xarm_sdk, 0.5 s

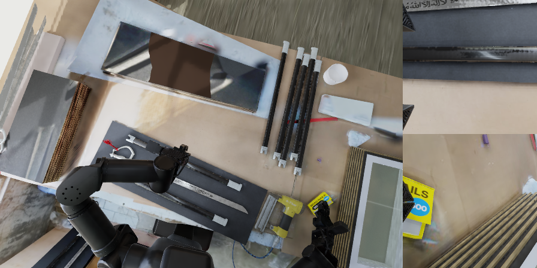R 388 -695 36, 73 -25 -63, -33 -94 0, 0. L 385 145 181, 0 -7 -100, 100 -10 0, 80. Camera 417 52 1190, 11 4 -99, 31 -95 0
right.set_servo_cartesian([388.0, -694.6, 35.7, -179.9, -51.0, -19.2])
right.set_gripper_position(0)
left.set_servo_cartesian([384.8, 144.7, 181.4, 179.8, 3.7, 84.4])
left.set_gripper_position(661)

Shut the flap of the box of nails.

right.set_servo_cartesian([331.7, -667.2, 82.1, -180.1, -49.8, -19.1])
right.set_gripper_position(354)
left.set_servo_cartesian([385.0, 145.5, 181.6, 179.7, 3.6, 84.3])
left.set_gripper_position(659)
